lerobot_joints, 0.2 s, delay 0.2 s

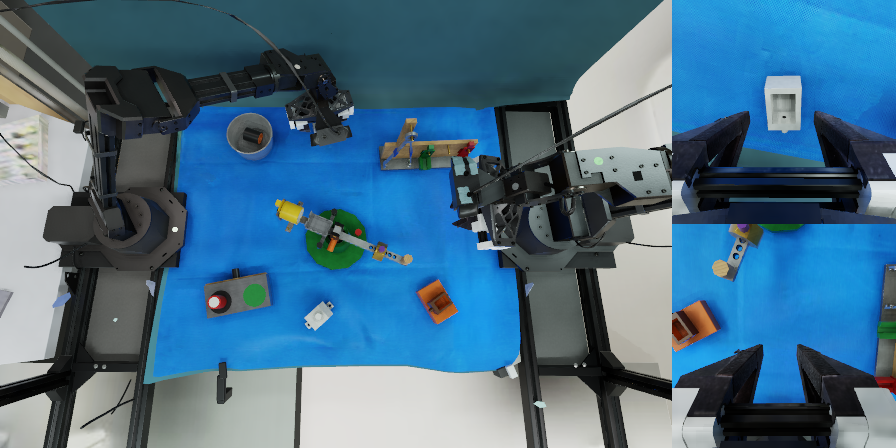R joints 3 -32 39 0 63 0, -13 -211 202, -1 34 -94, 100 5 0, 28. L joints 31 35 -13 0 69 106, 260 48 40, 0 0 -100, -27 96 0, 55. Camera -167 21 772, 23 -2 -97, 0 -100 2
{"right_j1.pos": 3.0, "right_j2.pos": -32.2, "right_j3.pos": 39.0, "right_j4.pos": -0.2, "right_j5.pos": 62.6, "right_j6.pos": 0.3, "right_grip.pos": 44, "left_j1.pos": 31.2, "left_j2.pos": 34.7, "left_j3.pos": -12.8, "left_j4.pos": 0.1, "left_j5.pos": 68.8, "left_j6.pos": 105.9, "left_grip.pos": 86}

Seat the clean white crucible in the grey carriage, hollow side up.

{"right_j1.pos": 3.0, "right_j2.pos": -32.2, "right_j3.pos": 39.0, "right_j4.pos": -0.2, "right_j5.pos": 62.6, "right_j6.pos": 0.3, "right_grip.pos": 44, "left_j1.pos": 31.2, "left_j2.pos": 35.9, "left_j3.pos": -11.9, "left_j4.pos": -0.4, "left_j5.pos": 67.1, "left_j6.pos": 105.5, "left_grip.pos": 88}
